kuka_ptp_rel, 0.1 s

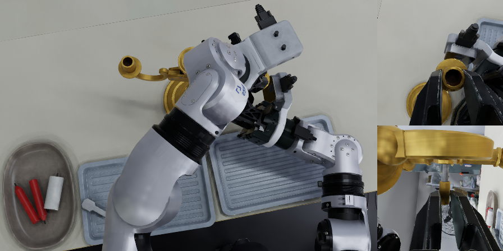R joints -36 -12 -21 28 94 75 15, 328 -33 128, 51 82 28, 8 28 -96, 10. L joints -112 8 -60 53 -31 58 -56, 349 -96 161, 12 -50 -86, -97 -24 0, 20. Camera 142 50 822, 22 -4 -97, -19 -98 0

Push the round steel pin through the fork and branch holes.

R: PTP_REL {A1 -0.80, A2 -0.35, A3 -0.03, A4 1.08, A5 -0.13, A6 0.08, A7 -0.13}
R: GRIP(0.0)
L: PTP_REL {A1 -0.01, A2 0.00, A3 -0.02, A4 0.03, A5 -0.05, A6 -0.03, A7 0.02}
L: GRIP(6.5)
